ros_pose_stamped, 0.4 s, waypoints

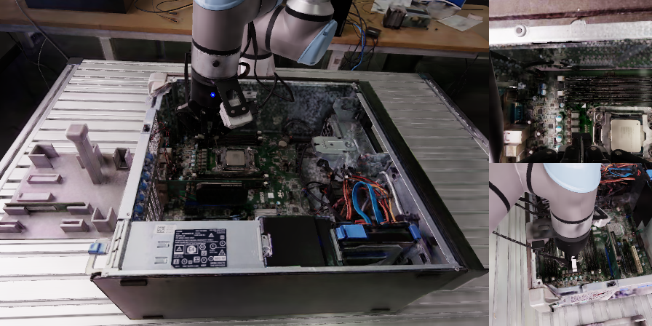R 370 -123 76, -4 -8 -100, 0 100 -8, 5. Camera 813 -105 496, -67 10 -74, 6 100 8
pose: {position: {x: 0.3702, y: -0.1235, z: 0.0761}, orientation: {x: -0.003, y: -0.999, z: 0.039, w: 0.018}}
gripper: {position: 0.0049}

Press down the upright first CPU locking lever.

pose: {position: {x: 0.3323, y: -0.1343, z: 0.0978}, orientation: {x: 0.000, y: -0.995, z: 0.058, w: 0.086}}
gripper: {position: 0.0002}
